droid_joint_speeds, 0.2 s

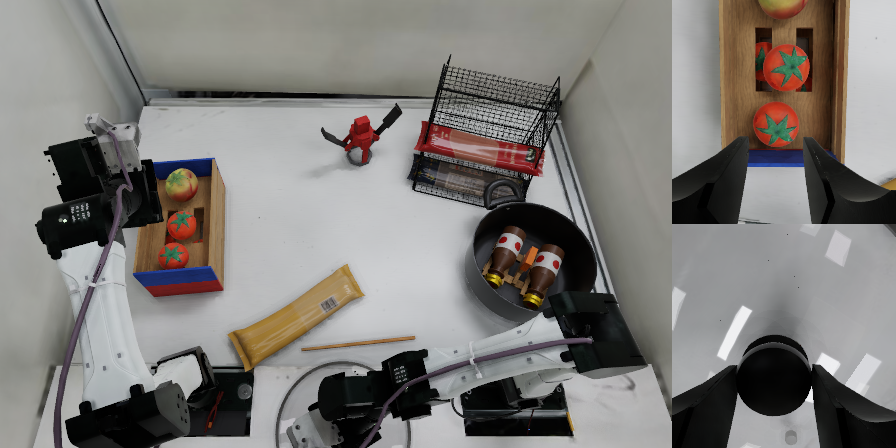R joints 99 87 51 -21 -11 -18, -73 30 58, -28 49 -83, 87 50 0, 47. L joints 18 63 79 -61 8 9, 260 371 274, 70 8 -71, 11 -99 0, 36. Camera -155 46 951, 49 -1 -87, 0 -100 1

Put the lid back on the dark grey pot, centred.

[0.01, -0.03, 0.03, -0.06, 0.00, 0.01, 0.98, 0.00, 0.00, 0.00, 0.00, 0.00, 0.00, 0.59]
